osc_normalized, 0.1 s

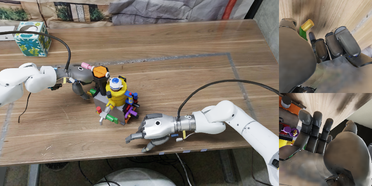R 335 -23 47, -52 61 -60, 34 79 51, 59, tips -67 129 239, -68 202 238, -92 134 186, -105 129 163, -107 127 139. L 576 162 41, -1 6 -100, 86 -51 -4, 36, tips -74 137 220, -72 185 220, -36 153 135, -15 153 131, 1 157 123. Camera 23 -17 876, 55 -3 -84, -5 -100 0

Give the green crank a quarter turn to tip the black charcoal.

[0.000, 0.000, 0.000, 0.000, 0.000, 0.000, -0.27, 0.000, 0.000, 0.000, 0.000, 0.000, 0.000, 0.000, 0.000, 0.000, 0.000, 0.000, 0.000, 0.000, 0.000, 0.000, -0.003, 0.018, 0.081, 0.001, -0.003, -0.004, -0.05, -0.009, -0.020, 0.002, -0.010, 0.023, 0.003, 0.000, 0.000, 0.000, 0.000, 0.000, 0.000, 0.000, 0.000, 0.000]
